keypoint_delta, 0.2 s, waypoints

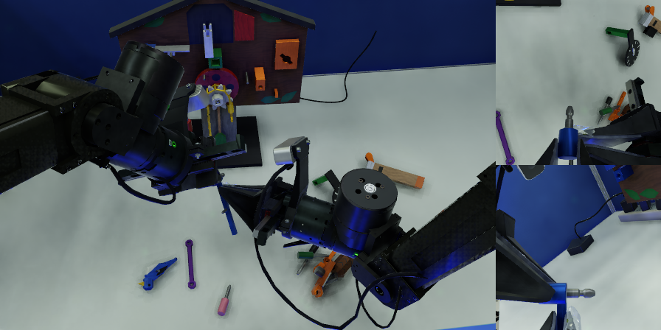R -26 470 383, -92 1 40, 35 50 79, 5. L -48 446 387, 44 81 39, 89 -43 -13, 13. Camera 618, 0 73 68, 100 0 0

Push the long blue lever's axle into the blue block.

R500501499502501506498495498 L499500500491505502513495498
